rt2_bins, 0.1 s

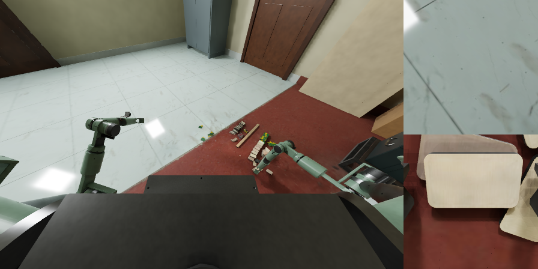R 449 -465 18, -1 1 -100, 72 -69 -1, 59. L 675 456 367, 74 1 -67, -2 -100 -3, 75. Base. Camera 104 2 941, 61 0 -79, 0 -100 1

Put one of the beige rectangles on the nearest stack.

0 128 128 128 128 128 128 121 128 128 128 128 128 128 0 128 128 128
